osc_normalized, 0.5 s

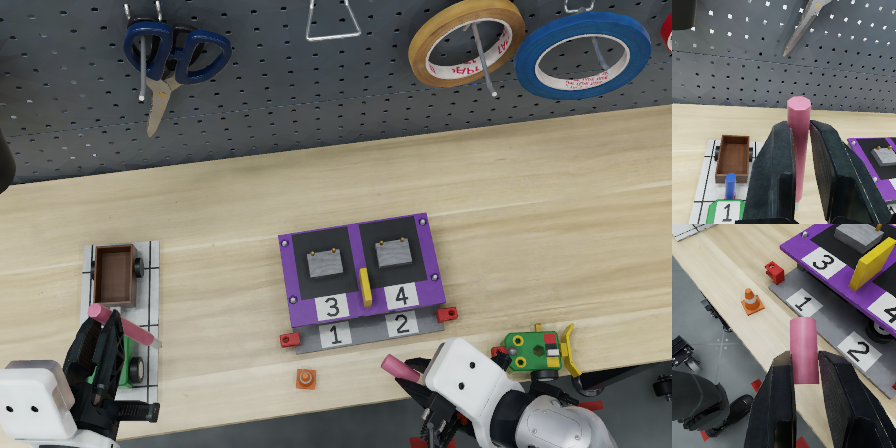R 210 -26 69, 48 66 -57, 80 -60 -3, 14. L 262 235 176, 96 -16 -22, -10 -97 23, 11. Camera 107 55 787, 35 -3 -94, -10 -100 0

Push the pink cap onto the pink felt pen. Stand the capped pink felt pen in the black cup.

[0.039, -0.006, 0.106, 0.208, -0.119, 0.087, 1.00, 0.094, -0.287, 0.022, -0.457, 0.141, -0.192, 0.99]
